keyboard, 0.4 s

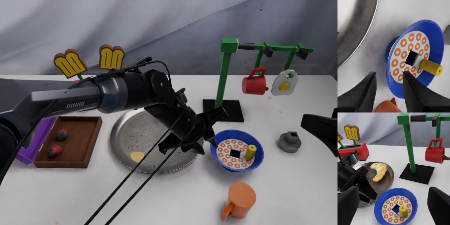R 246 254 253, -48 33 82, 88 24 42, 75. L 82 420 336, 56 83 10, 81 -56 15, 28. Camera 497, -1 68 73, 100 1 0

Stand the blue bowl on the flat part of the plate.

L> d7 f12 w2 e1 x1
